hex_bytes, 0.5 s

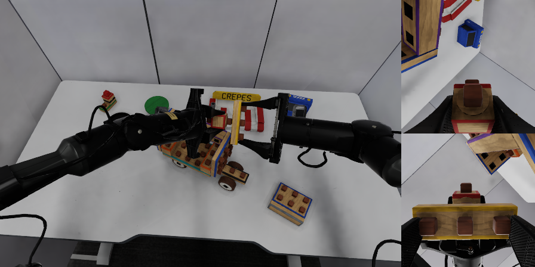R 99 421 312, -88 27 38, -6 74 -67, 77. L 38 434 330, 71 50 50, 6 -75 66, 31. Camera 695, 0 83 56, 100 0 0

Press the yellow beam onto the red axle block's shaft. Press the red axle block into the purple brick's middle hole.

7FF7FD7FD800800800A227F980D7EC7F67FF809FFF
